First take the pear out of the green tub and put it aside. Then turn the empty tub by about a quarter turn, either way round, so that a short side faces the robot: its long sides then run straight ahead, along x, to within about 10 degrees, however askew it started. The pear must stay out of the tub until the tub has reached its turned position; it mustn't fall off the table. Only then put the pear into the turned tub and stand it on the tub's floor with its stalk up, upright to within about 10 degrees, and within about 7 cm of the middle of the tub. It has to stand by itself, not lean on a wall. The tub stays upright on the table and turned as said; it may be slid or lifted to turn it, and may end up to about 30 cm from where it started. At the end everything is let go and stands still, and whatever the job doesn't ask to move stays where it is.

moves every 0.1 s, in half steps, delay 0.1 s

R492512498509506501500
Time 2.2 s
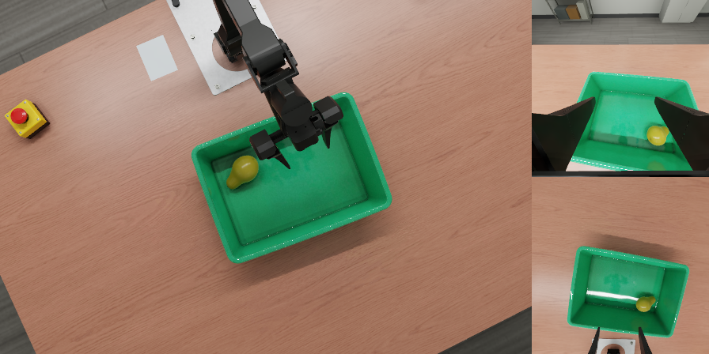C586 R520780279536567435411502454087

R484522495518514501500
R464548490535530505500
R449568483549542508500
R435584480558554512500
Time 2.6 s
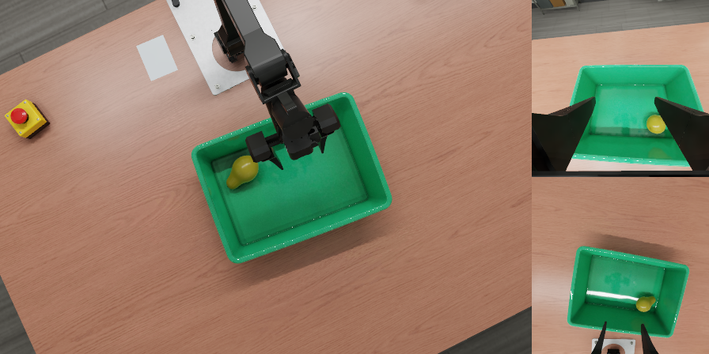C586 R516787278525578443406506467086

R432592480563560515500
R430594481562564517500
R431592479560564520500
R435584480552560522500
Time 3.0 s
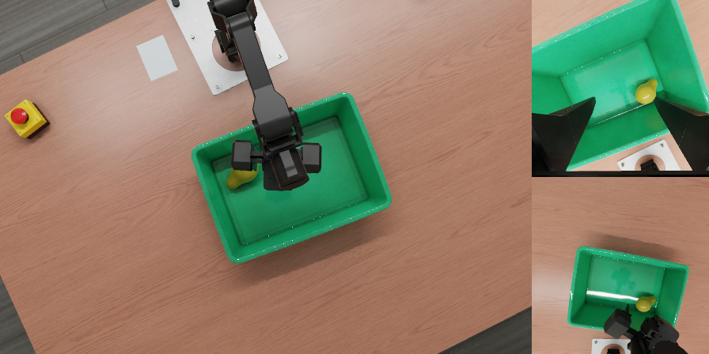C586 R502805274497597477401499510086

R443578482547552523500
R461556488534536518500
R474536493522524511500
R489514498509510505500
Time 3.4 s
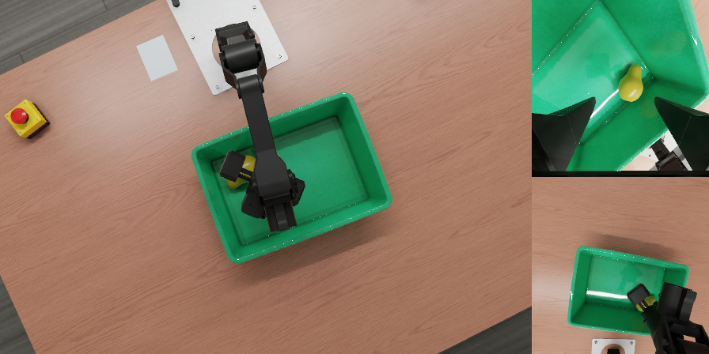C586 R492818271480598510410478538086

R497504498
hold
hold
hold
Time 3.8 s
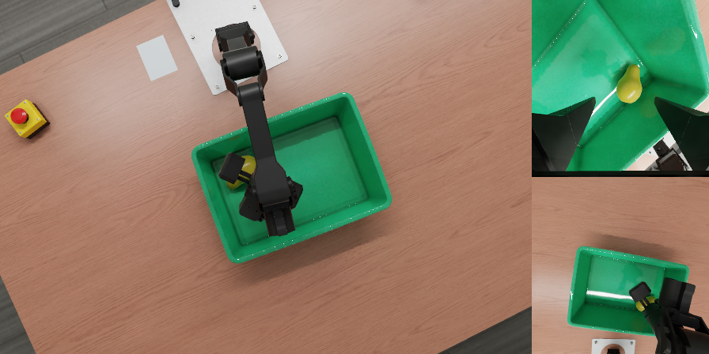C586 R491820271479597513411476540086

hold
R496508502503500499500
R494518506506502501500
R487544513515502502500
R481560519521502503500
R478570522523502505500
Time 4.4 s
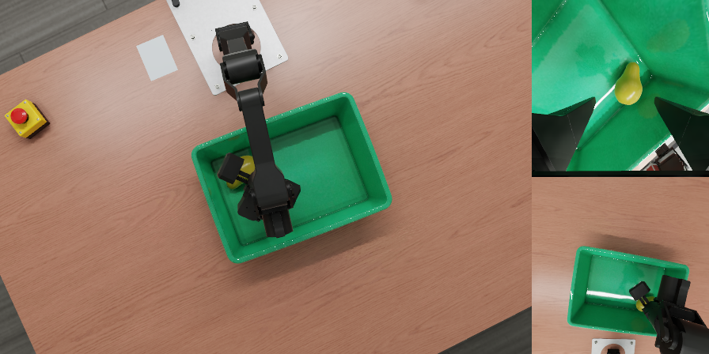C586 R490825273478596519412472539086

R478570522522504506500
R483556516514504504500
R488542512508502502500
R495524509503500499493
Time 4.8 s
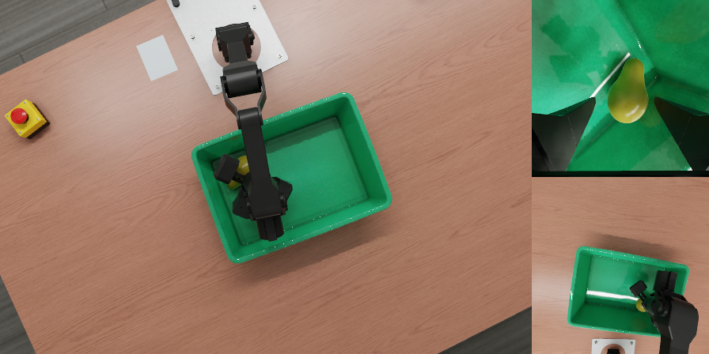C586 R486838276476592531414465537086

R497514505500500500493
R499506502500500500468
R500500500500500500474
R498500499500500500481
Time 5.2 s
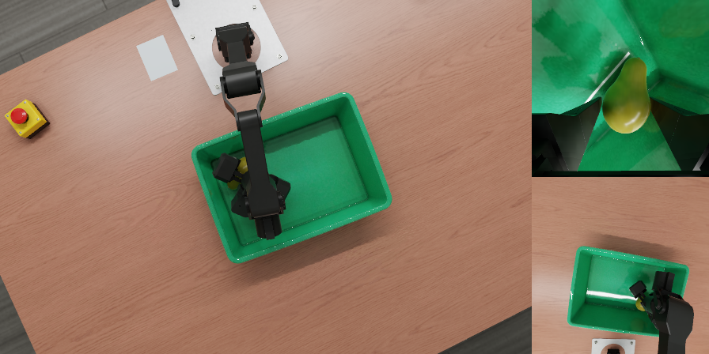C586 R485840277476592531414465537063

R500500500500500500492
R500498500500500500492
R500500500500500500492
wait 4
R505484496498500499490
R509468489494500499490
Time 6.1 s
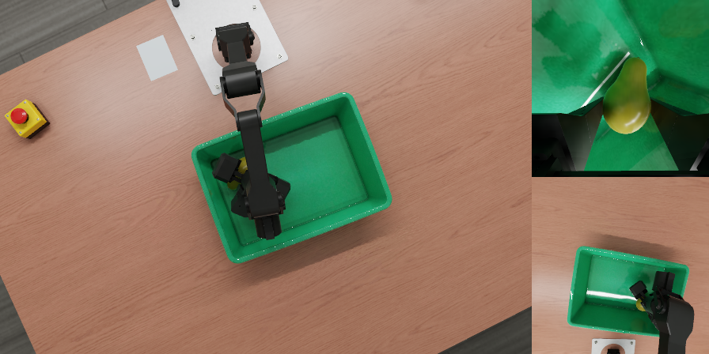C586 R485840277476592532414465537058

R512432484483512497490
R515402479473522495490
R511376481457544490490
R506366490448560485490
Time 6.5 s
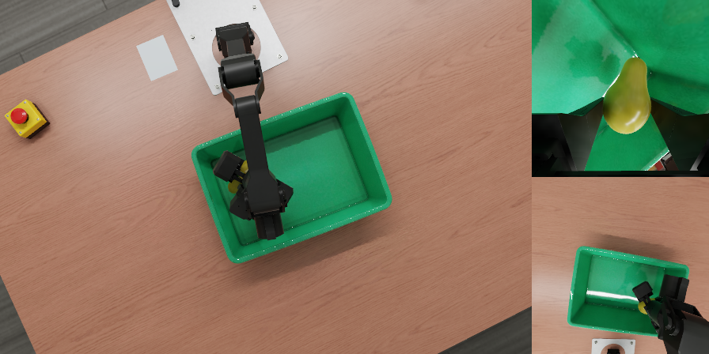C586 R487825273481596521418473550057

R480386498455578482490
R460410501465584481490
R424450506481594481490
R403474507490598482490
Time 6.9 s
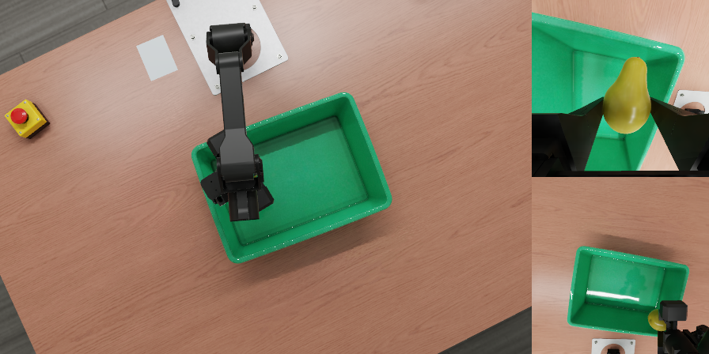C586 R482805273496600499456499590057

R390492508495600481490
R386498511498602480490
R384500510498602480490
R383500509498600480490
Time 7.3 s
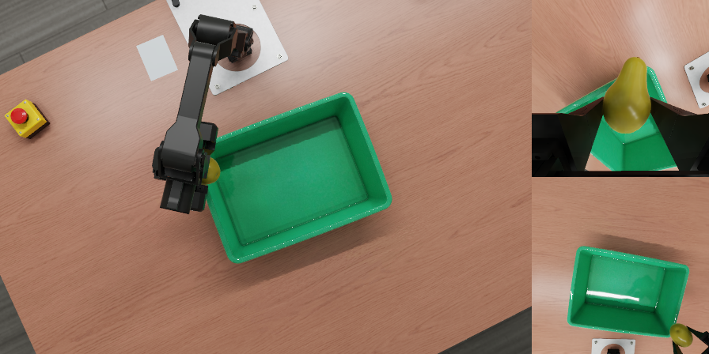C586 R460803274506600495526503597057

R383500509498598480490
R383500509495596481490
R385504508495592481490
R388510507497590477490
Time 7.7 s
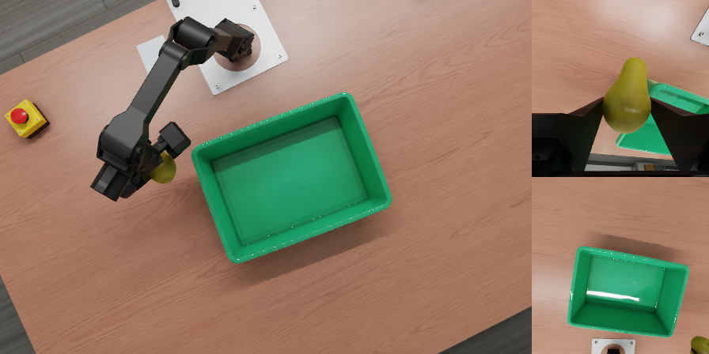C586 R436803276512598488581497558057

R403538507504588470490
R416564508510586464490
R431598505510582464490
R442614503505580468490
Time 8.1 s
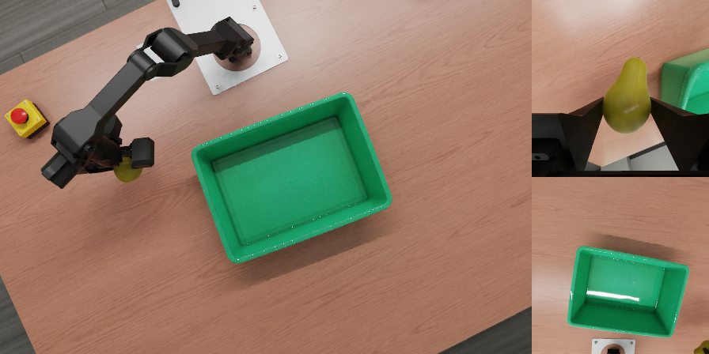C586 R418812278522596482598478500057

R458618503502562478490
R468610499498548485490
R484584500497526493490
R494562499499510497490
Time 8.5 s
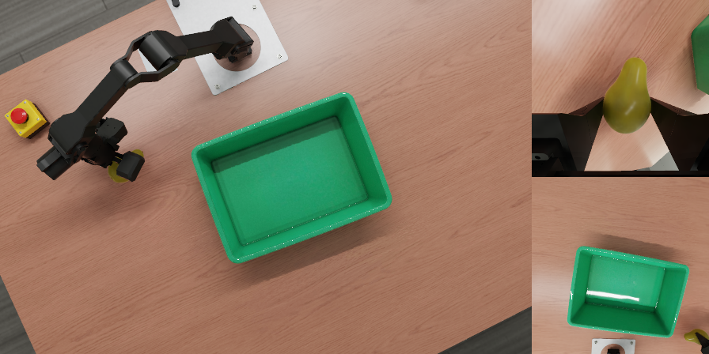C586 R410835278526593474586466462057

R497532498
R498516499
R500506500
hold
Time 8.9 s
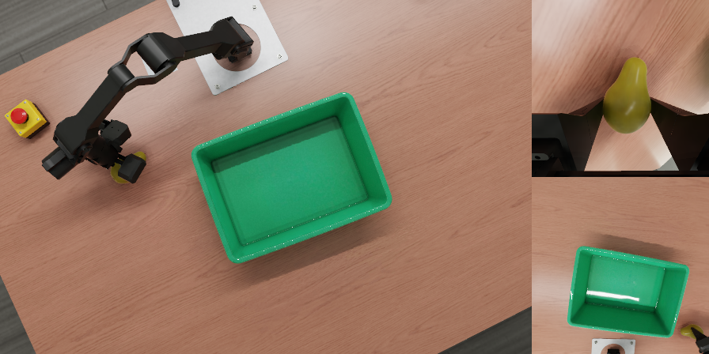C586 R409841278526593473584465459057

hold
hold
R502500501500502500529
R499500502500500500529
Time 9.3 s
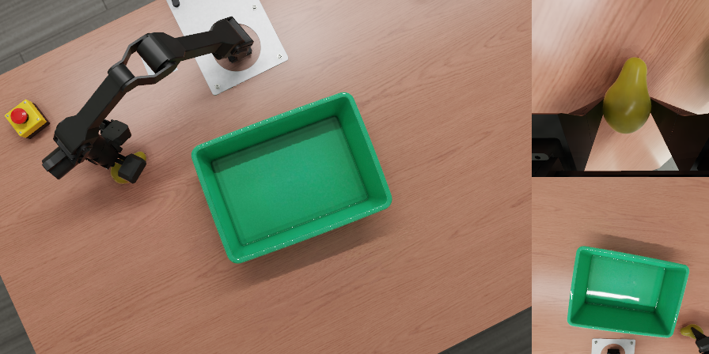C586 R409841278526593473584465460061

R497486505501500498522
R493468508
R500440516501496503500
R509420524501490505500
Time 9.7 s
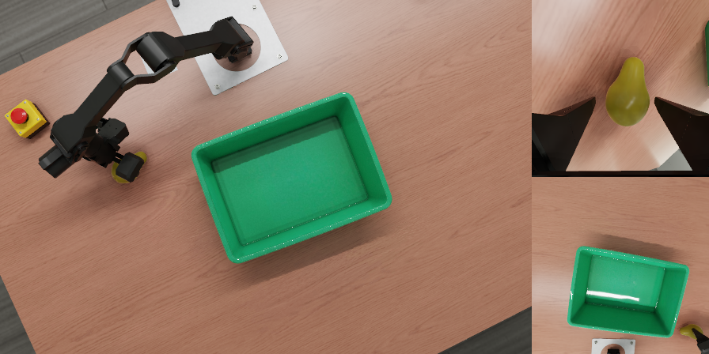C586 R409838279526593474584465460086

R545420530503472511500
R576430532507458516500
R608444530509442520500
R621450528508434521500
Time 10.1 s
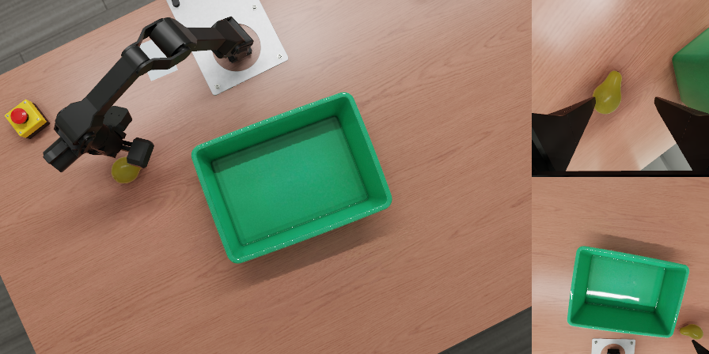C586 R419823285524595481594473479086

R628454528508426521500
R627456530508422521500
R625462529508418521500
R621468528508416521500
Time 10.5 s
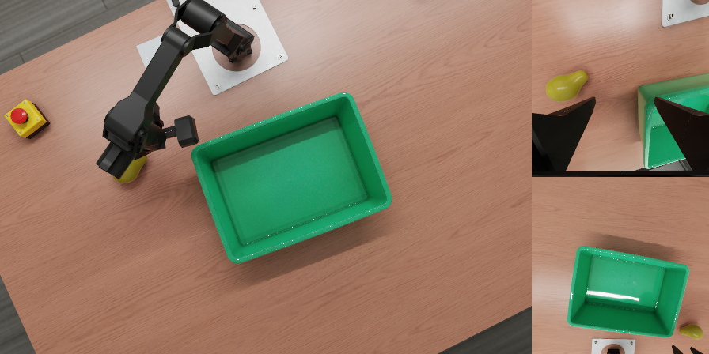C586 R444813290515599497595486529086

R617480526506414520491
R613486526505414519491
R609494524503412518493
R607494525503408518495
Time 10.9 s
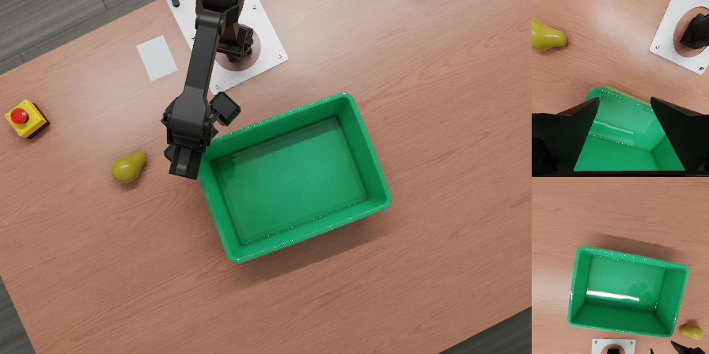C586 R467809296501600506563495578074

R609496524503404518490
R608494523500404519500
R600496520500410516489
R591496520500418516500
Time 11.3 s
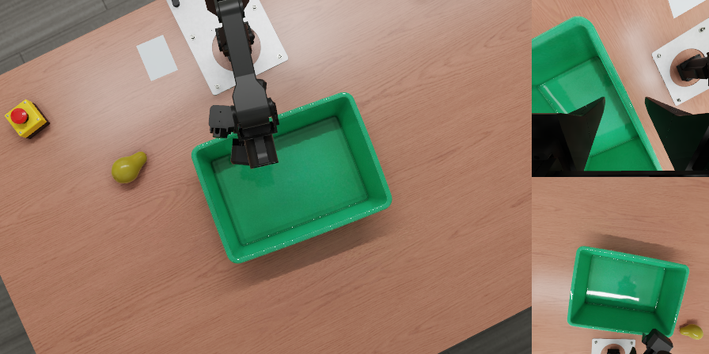C586 R491808301484599501493498600061

R564498513498442511495
R541498509498462508505
R516498505500484504500
R506498501
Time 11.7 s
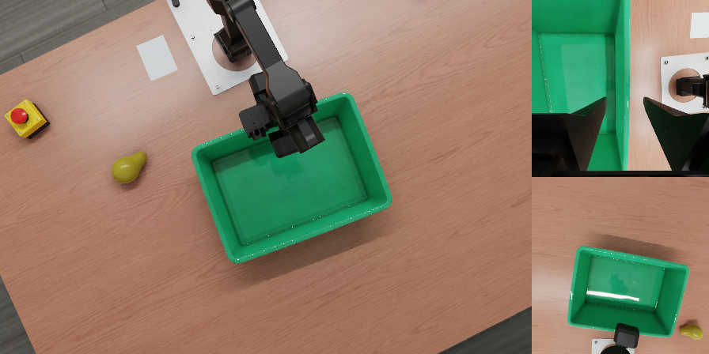C586 R501808303479598495464497593054

hold
hold
hold
hold
